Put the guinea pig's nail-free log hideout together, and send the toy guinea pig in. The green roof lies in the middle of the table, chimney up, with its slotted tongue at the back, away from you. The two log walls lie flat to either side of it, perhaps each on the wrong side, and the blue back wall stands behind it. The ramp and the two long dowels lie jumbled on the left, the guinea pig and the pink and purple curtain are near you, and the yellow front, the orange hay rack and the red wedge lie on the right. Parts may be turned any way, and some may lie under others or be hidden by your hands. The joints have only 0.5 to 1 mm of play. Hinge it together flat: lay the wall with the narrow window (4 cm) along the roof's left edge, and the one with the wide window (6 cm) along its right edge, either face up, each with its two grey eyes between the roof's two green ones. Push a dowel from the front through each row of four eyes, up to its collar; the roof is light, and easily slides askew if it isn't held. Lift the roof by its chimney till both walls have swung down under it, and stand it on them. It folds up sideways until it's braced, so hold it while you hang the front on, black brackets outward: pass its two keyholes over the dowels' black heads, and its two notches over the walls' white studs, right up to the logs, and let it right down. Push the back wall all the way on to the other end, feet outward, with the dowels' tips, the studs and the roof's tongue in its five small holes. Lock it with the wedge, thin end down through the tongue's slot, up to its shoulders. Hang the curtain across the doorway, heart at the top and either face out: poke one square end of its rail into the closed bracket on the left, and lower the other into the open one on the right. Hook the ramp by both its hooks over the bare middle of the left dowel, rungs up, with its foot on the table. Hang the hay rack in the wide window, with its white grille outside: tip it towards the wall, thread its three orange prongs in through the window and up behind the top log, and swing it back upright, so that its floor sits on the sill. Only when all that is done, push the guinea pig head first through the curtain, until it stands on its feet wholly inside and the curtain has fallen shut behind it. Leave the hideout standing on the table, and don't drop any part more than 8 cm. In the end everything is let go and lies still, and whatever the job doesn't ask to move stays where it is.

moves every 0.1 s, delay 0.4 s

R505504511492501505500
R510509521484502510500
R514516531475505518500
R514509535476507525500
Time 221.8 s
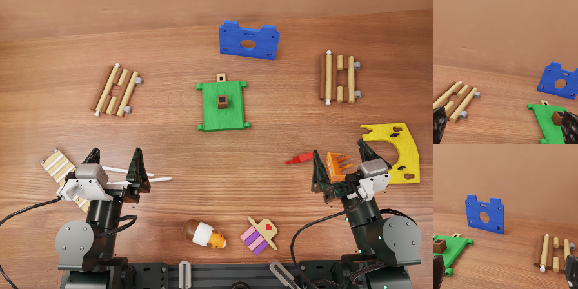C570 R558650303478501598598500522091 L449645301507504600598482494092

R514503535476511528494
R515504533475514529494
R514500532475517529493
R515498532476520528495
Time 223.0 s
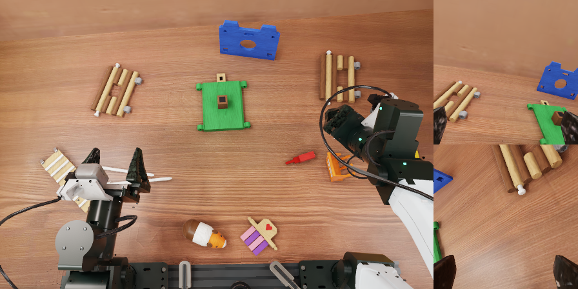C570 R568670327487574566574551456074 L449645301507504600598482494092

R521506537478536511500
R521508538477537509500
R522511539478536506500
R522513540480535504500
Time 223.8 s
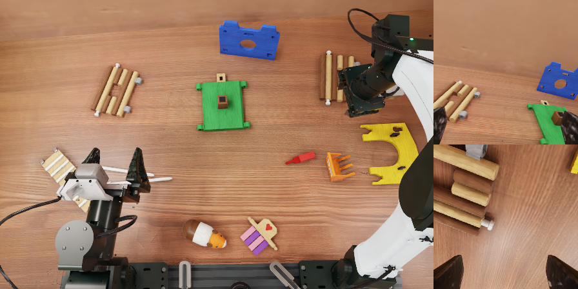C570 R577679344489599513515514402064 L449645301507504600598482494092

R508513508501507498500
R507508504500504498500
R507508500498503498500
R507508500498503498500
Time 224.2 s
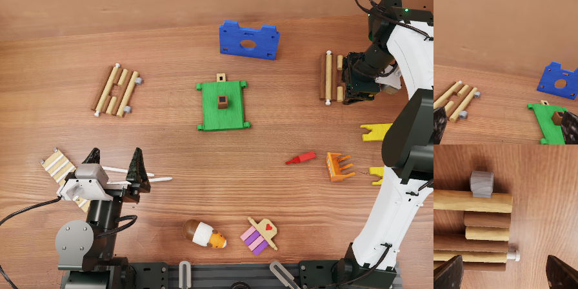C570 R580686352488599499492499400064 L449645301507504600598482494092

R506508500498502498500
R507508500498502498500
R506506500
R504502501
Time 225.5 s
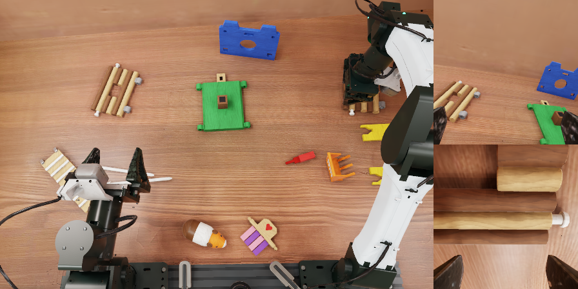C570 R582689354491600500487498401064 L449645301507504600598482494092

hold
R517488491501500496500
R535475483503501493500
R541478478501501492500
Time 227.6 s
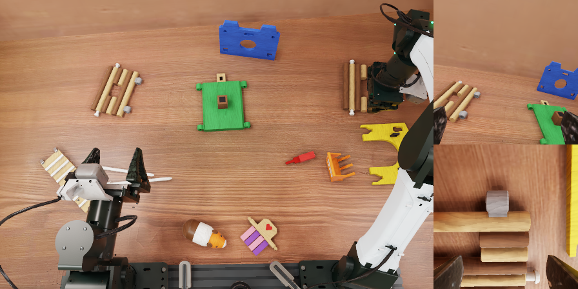C570 R597689348500600499485499401064 L449645301507504600598482494092

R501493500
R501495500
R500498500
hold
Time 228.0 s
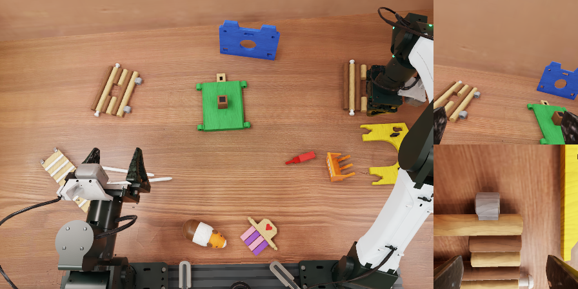C570 R597690346500600497486497401064 L449645301507504600598482494092

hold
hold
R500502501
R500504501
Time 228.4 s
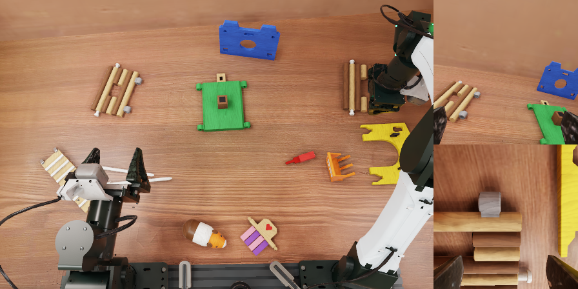C570 R597688346500600499486499401064 L449645301507504600598482494092

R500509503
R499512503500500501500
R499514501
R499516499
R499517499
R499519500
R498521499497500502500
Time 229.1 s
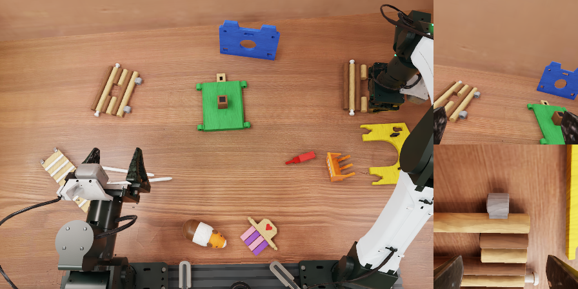C570 R598689347501600501486501401064 L449645301507504600598482494092

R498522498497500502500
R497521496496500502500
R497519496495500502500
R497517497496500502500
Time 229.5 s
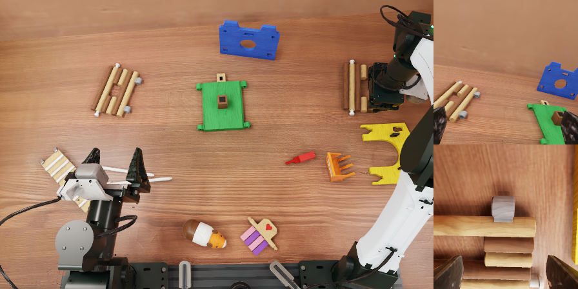C570 R598689348501600503486503401064 L449645301507504600598482494092

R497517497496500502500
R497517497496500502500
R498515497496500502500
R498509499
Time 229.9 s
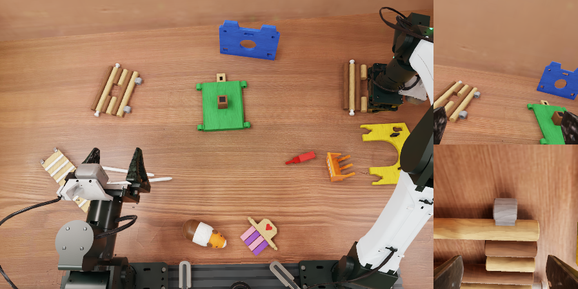C570 R598691349502600504486504401064 L449645301507504600598482494092

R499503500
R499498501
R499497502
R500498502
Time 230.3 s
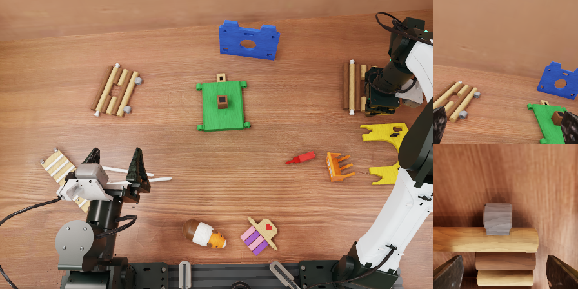C570 R598695348501600500486500401064 L449645301507504600598482494092

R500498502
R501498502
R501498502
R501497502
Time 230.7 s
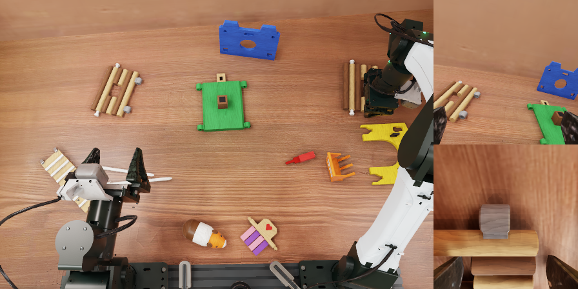C570 R598695347500600499486499401064 L449645301507504600598482494092

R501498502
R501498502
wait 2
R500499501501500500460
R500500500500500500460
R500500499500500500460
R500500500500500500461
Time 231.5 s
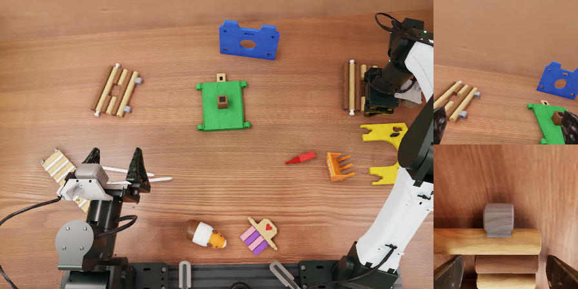C570 R598695348500600500486500401064 L449645301507504600598482494092

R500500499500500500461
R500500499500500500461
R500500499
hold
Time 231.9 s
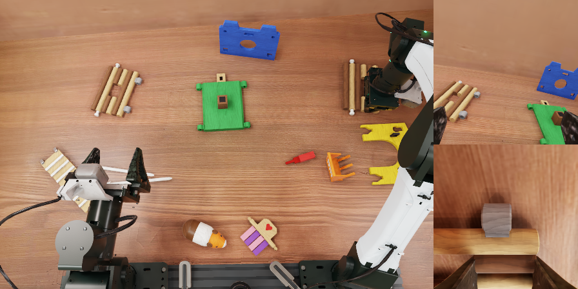C570 R598695348500600500486500401039 L449645301507504600598482494092

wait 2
R493483504502494499490
R487466509503489499490
R477460512503476499490
R468459518505465498490
R463464517505458498490
R464466514505455499490
R469467512505454499490
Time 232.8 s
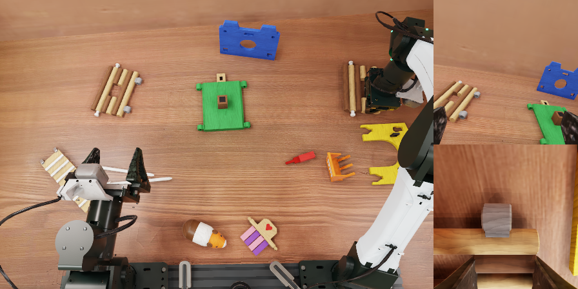C570 R597692347499600497490497401039 L449645301507504600598482494092

R471468511506453499490
R471469511506452499490
R471469509505452499490
R471469510506452499490
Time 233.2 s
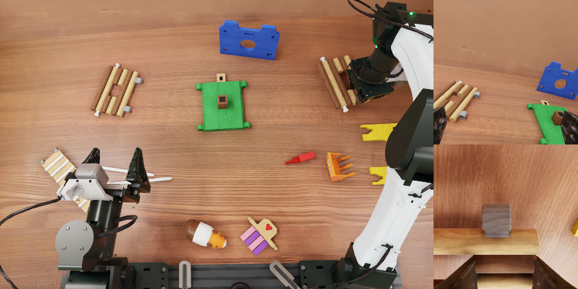C570 R586686350499600496529497404039 L449645301507504600598482494092

R471472510506452499490
R472475508505451499490
R472476507505451500490
R472479507504451500490
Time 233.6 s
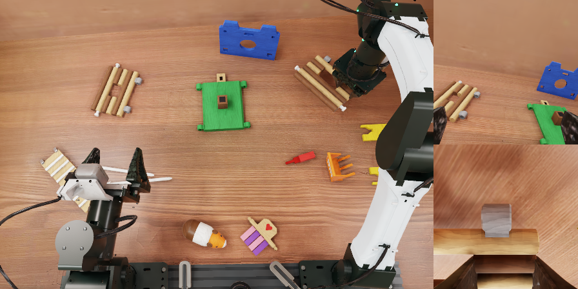C570 R578681351500600496568497427040 L449645301507504600598482494092

R472482506504452499490
R471487506504451500490
R471492503502451499490
R472494502501451499490
